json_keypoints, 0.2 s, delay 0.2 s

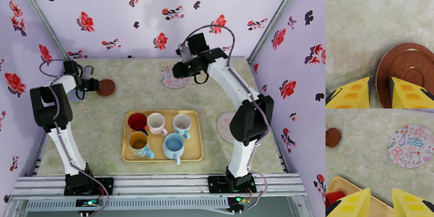R 450 -86 213, 43 42 -80, 41 -88 -24, 28. L 523 360 26, 53 -26 -80, -12 -96 23, 24. Camera -114 1 854, 51 -2 -86, -1 -100 1
{"right": {"points": [399.3, -135.9, 309.2, 440.5, -64.7, 218.7, 460.1, -106.9, 207.1]}, "left": {"points": [458.8, 391.8, 122.5, 520.2, 339.3, 31.1, 525.4, 381.6, 20.8]}}

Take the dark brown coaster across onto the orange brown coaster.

{"right": {"points": [399.4, -135.9, 308.8, 440.5, -64.4, 218.3, 460.3, -107.1, 206.6]}, "left": {"points": [457.4, 421.4, 203.6, 522.2, 381.6, 108.2, 524.5, 425.9, 101.8]}}
